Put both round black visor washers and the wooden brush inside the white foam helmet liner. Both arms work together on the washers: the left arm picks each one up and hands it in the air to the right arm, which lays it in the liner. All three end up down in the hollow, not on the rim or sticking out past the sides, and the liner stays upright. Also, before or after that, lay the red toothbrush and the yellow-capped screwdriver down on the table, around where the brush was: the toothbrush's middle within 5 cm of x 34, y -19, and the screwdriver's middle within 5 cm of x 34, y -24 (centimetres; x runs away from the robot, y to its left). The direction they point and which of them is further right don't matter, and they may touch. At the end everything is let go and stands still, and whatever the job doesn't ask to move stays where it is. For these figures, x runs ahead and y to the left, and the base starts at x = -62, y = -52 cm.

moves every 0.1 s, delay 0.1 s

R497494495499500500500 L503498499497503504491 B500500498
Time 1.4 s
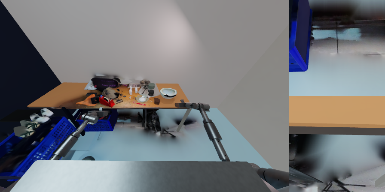C539 R600667417500568573600497503078e607628271 L391680397500569573600501500078e386630252 E500539

R497491488497500500500 L506497498494507507490
R492480478494501500500 L511492498489515513500
R488472470492501501500 L514489497485521518500
R485465464491500501500 L517485498483525519500
R484462460490501501500 L518485497481528518500
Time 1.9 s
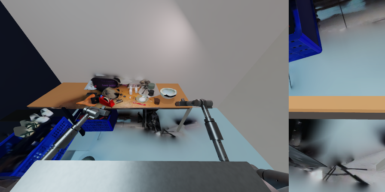C539 R594654404500576565600498502078e605628271 L397676394500583555592521467070e379626265 E500539

R482460460490501501500 L518484498481530516500
R482460461490500500500 L517484498481530515500
R482459461490500500500 L518483498481531512500
R482459460490501501500 L518482498481532510500
R483462464490501501500 L517483498482531507500
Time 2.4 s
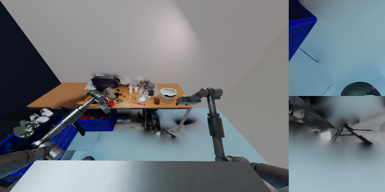C539 R585632382500587550600500501078e600626278 L408669392501598521550517415069e373615292 E500539

R484465468491500500500 L516485499483529504500
R489475477494500500500 L511489500488520502500
R493484485497500500500 L507491500492513501500
R498494493 L502496499496507501500
hold
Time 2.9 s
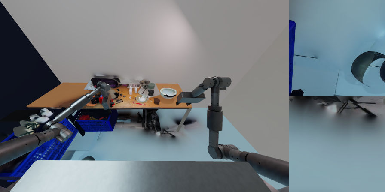C539 R579620371499591542600500501078e596623287 L413664391501600501518501402069e377605308 E500539

hold
R501502500
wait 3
B505500500
B510499500
B515499500
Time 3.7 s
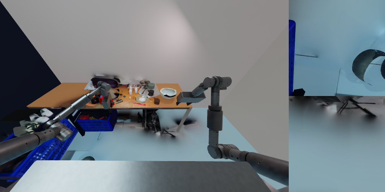C539 R579620371499591541600500501078e596623288 L413664391501600500517500401069e377605309 E500539

B518498500
B518498500
B518498500
B518498500
B519498500
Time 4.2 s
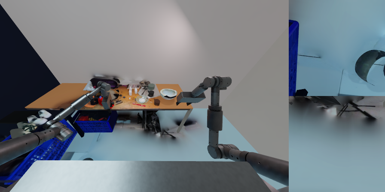C540 R579621369500591541600500500078e595624286 L413665390501600500516500401069e376606309 E500539

B519498500
B519498500
B519498500
B518498500
B518498500
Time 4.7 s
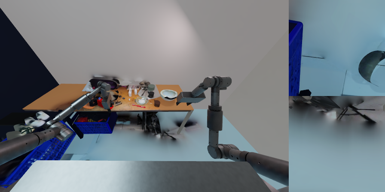C539 R577618369500591541600500499078e593621285 L412661391501600500516500401069e374602309 E500539

B518497500
B518497500
B519497500
B519498500
B519498500
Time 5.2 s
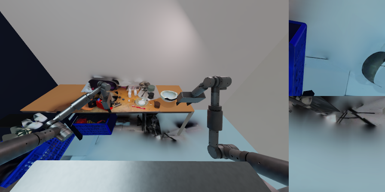C539 R579618372500591541600500499078e595621288 L414662394501600500516500401069e376603313 E500539

B518498500
B518498500
B518498500
B518498500
B519498500
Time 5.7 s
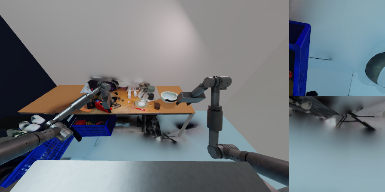C540 R578619369500591541600500499078e594621285 L412662391501600500516500401069e375603310 E500539

B519498500
B519498500
B519498500
B518497500
B518497500
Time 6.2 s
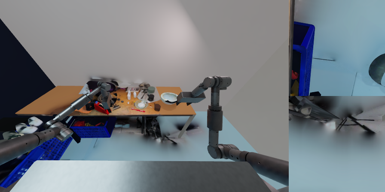C539 R580620371500591541600500500078e596622287 L414663392501600500516500401069e377604310 E500539

B518497500
B518498500
B519498500
B519498500
B519498500
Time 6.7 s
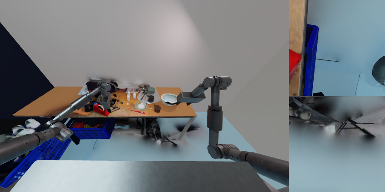C539 R581619373500591541600500500078e598622289 L415663393501600500517500401069e379603311 E500539

B518498500
B518498500
B518498500
B518498500
B519498500
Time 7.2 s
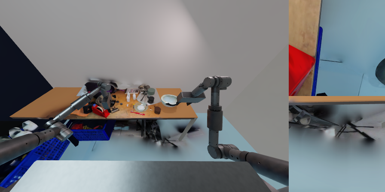C539 R577621368500591541600500499078e592624284 L411664389501600500516500401069e374605308 E500539

B519498500
B519497500
B519497500
B518497500
B518498500
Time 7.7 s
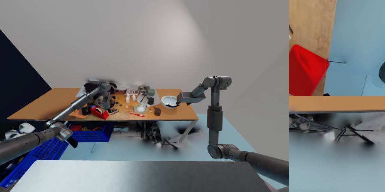C539 R582613376499591541600500501078e599615292 L416656395501600500517500402069e380597313 E500539

B518498500
B518498500
B519498500
B519498500
B519498500
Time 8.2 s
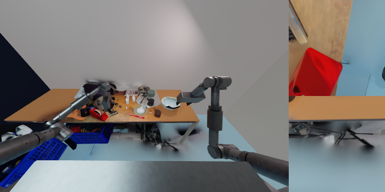C538 R577611372500591541600500500078e594614288 L411655393501600500516500401069e375596311 E500539

B519498500
B518498500
B518498500
B518498500
B518497500
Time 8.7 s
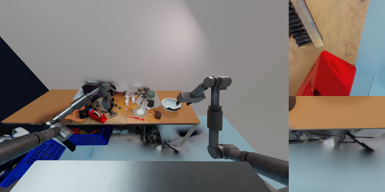C539 R581618372500591541600500500078e597621288 L415662393501600500516500401069e378602311 E500539

B519497500
B519497500
B519498500
B519498500
B518498500
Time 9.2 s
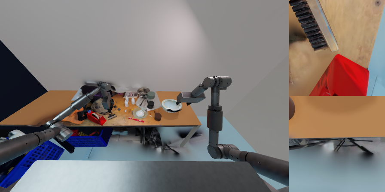C539 R580620371500591541600500500078e597623287 L414664392501600500516500401069e378604310 E500539

B518498500
B518498500
B518498500
B519498500
B519498500
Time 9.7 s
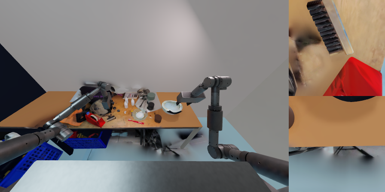C539 R580620369500591541600500499078e596622285 L415663391501600500516500401069e377604309 E500539

B519498500
B519497500
B518497500
B518497500
B518498500
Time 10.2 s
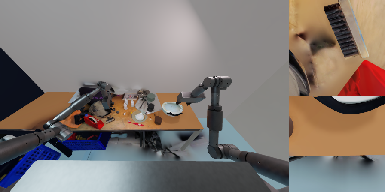C539 R579618371500591541600500499078e594621287 L414662394501600500515500401069e376603313 E500539

B518498500
B519498500
B519498500
B519498500
B519498500
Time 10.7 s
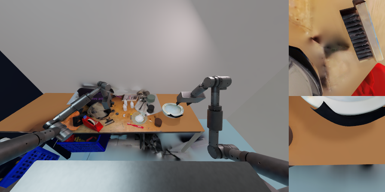C539 R580621370500591541600500499078e595623286 L414664392501600500516500401069e376605311 E500539

B518498500
B518498500
B518498500
B518498499
B518497500
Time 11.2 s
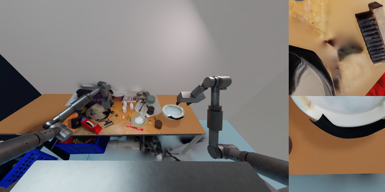C540 R582617372500591541600500500078e599620288 L416661392501600500517500401069e380602311 E500539

B519497500
B519497500
B519498500
B519498500
B518498500
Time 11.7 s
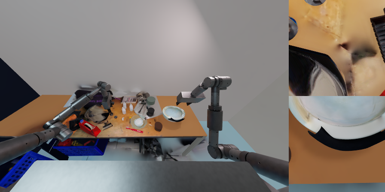C539 R578617370500591541600500499078e594620286 L413661392501600500516500401069e375601310 E500539

B518498500
B518498500
B518498500
B518498500
B518498500
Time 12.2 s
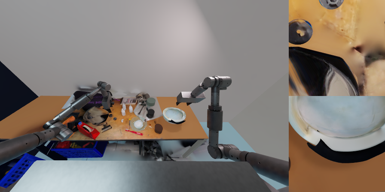C539 R582616369500591541600500499078e598619285 L416660391501600500516500401069e379600310 E500539

B519498500
B519498500
B519497500
B519497500
B518497500
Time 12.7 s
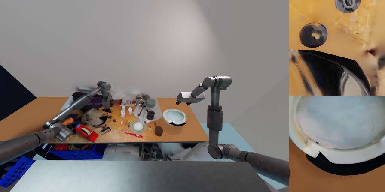C539 R579619369500591541600500499078e595622285 L413663391501600500516500401069e376603310 E500539

B518498500
B518498500
B518498500
B519498500
B519498500
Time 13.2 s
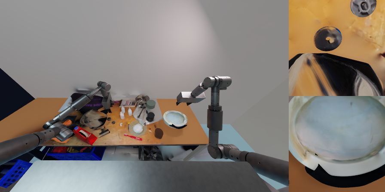C539 R580622369500591541600500499078e596625285 L414665391501600500516500401069e377606310 E500539

B519498500
B519498500
B513498500
B508498500
hold
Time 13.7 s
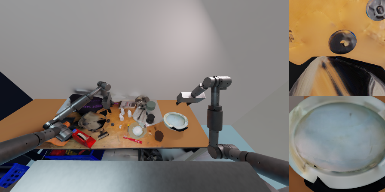C539 R580615370500591541600500500078e596618286 L414658391501600500516500401069e377599309 E500539

hold
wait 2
L496507499
L492513497500502500500
L484526494500504500500
L477537492500506500500
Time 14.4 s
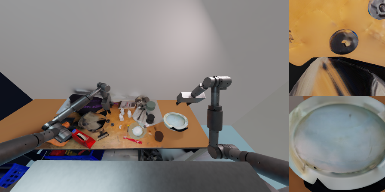C539 R580615370500591541600500500078e596618286 L412662390501600501514501401069e375600307 E500539

L472546489500507500500
L470551488500507500500
L474551489499506500500
L480550491499505500500
L488539495
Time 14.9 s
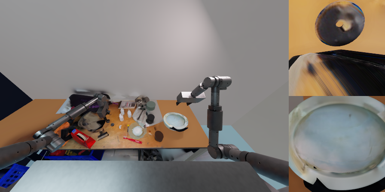C539 R579615370500591541600500500078e596618286 L397689386501600501501501400069e370605299 E500539

L495529497
L499521499
L500516500
L500508500
hold
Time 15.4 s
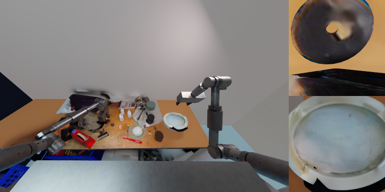C539 R579615370500591541600500500078e596618286 L395699385501600500501500400069e372606298 E500539

hold
hold
L501502501
L501503501
L501504501
L501503501
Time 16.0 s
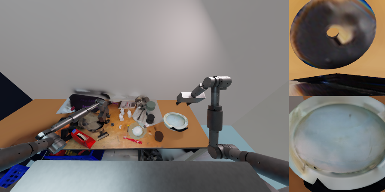C539 R579615370500591541600500500078e596618286 L396701385501600500501500400069e373606298 E500539

L501502500
L500503500
L500504501
L501503501
L501503500
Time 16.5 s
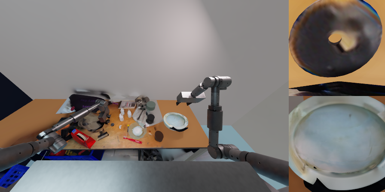C539 R579615370500591541600500500078e596618286 L396702385501600500501500400069e374606299 E500539

L500504500
L500502500
L500503500
L500504500
L500502500
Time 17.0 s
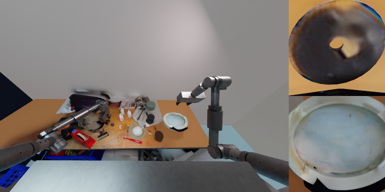C539 R579615370500591541600500500078e596618286 L396703385501600500501500400069e374606299 E500539

L500500500
hold
L500499500
L500498500
hold
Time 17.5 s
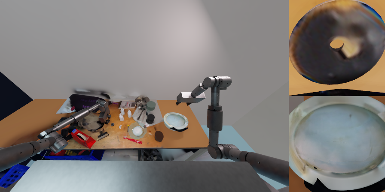C539 R579615370500591541600500500078e596618286 L396703385501600500501500400069e374606299 E500539

hold
L500499499
hold
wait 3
L500500500500500500460
L500500500500500500460
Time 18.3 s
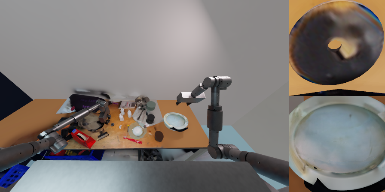C539 R579615370500591541600500500078e596618286 L396703385501600500500500400051e374606299 E500539

L500500500500500500478
L500500500500500500484
L500500500500500500484
L500500500500500500484
R495501499499497502500 L501491500
R490503498498493504500 L502481499
R480507496498487507500 L507466498
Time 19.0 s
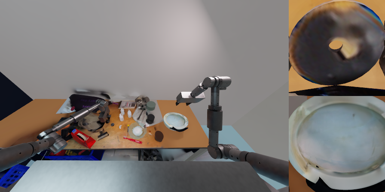C539 R578615370497591541600502504078e595618286 L397701385501600500500500400045e374606298 E500539

R473510495497482510500 L512456496
R466513493498477513500 L522458494499492492490
R461514492500475515500 L530464491499484485490
R460515491502475516500 L538471488497480480490
R460514491504475517500 L546475486495478477490
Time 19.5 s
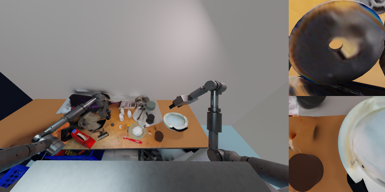C539 R559622366459586529585524546078e593620279 L410679381520598500520496402045e371609294 E500539

R461514491506476518500 L550477485493478476490
R461514491508477518500 L550477484492479477490
R460514491510479519500 L550477484490480477490
R460513491511480520500 L551477484488481476490
R461513491512481520500 L551477484486482476490
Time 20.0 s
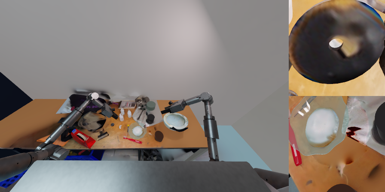C539 R537629361423562516546535582078e589622269 L436666373560580501548465420045e379616284 E500539

R461513492514483520500 L550477484485483477490
R461513492515485521500 L550477484483485477490
R461513491516487522500 L551477484482486476490
R462512492517489523500 L551476485481487476490
R461511492517491523500 L550476485479489477490
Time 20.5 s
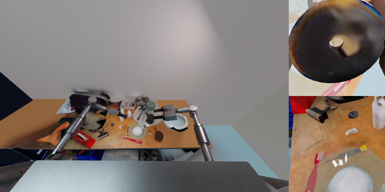C539 R517636357403524504509517598078e584622264 L463654365588548501542423452045e393622274 E500539

R464508494515494520500 L550475485478491477490
R467506496512496517500 L550476485478493476490
R468503498506498509500e494497508 L547477485480495477490
R466502498e494498503 L544479486480497479490
R471501498 L532484490486499485490e511500494
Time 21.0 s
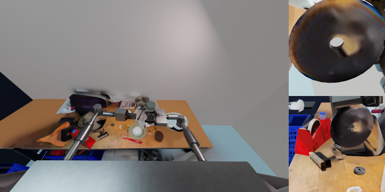C539 R499639355400500501501501600078e578621266 L488642357600508501508401492045e407624268 E500539

R476501499 L521489494491500491490e501500497
R481500500 L508496498495500496490
R483500500 L502500499
R491500500
R497500500e504501501 Le495500499
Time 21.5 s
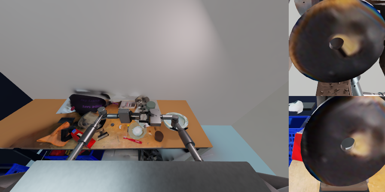C539 R490639355400500500500501600078e575620267 L493639356600500500500400500045e410624267 E500539

Re505501501 Le495500499
hold
hold
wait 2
R502499502
R503499503
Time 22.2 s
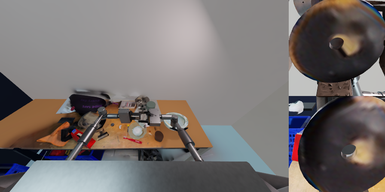C539 R490639355400500500500500600078e576620267 L493639356600499500499400500045e409624267 E500539

R503500503
R503500503
R502500502
Re505501502
Re505501501
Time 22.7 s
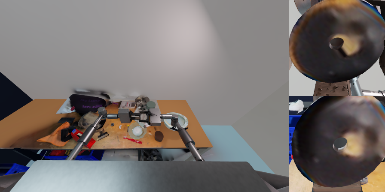C539 R491639356400500500500500600078e577620268 L493639356600499500499400500045e409624267 E500539

hold
hold
hold
R500500500500500500460
R500500500500500500460
